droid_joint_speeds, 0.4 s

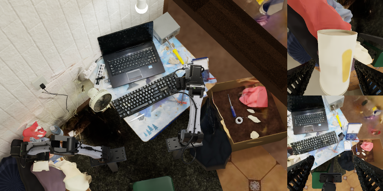R joints -14 76 99 -85 -7 -11, 273 -274 711, 49 0 -87, -2 -100 -2, 94. L joints 79 123 89 -57 -2 85, 67 620 408, -4 -1 -100, -10 -99 1, 94. Camera -355 84 2518, 31 -6 -95, -19 -98 0

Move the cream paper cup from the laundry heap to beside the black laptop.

[0.00, 0.00, 0.00, 0.00, 0.00, 0.00, 0.00, 0.01, 0.01, -0.01, 0.03, 0.02, 0.01, 0.07]
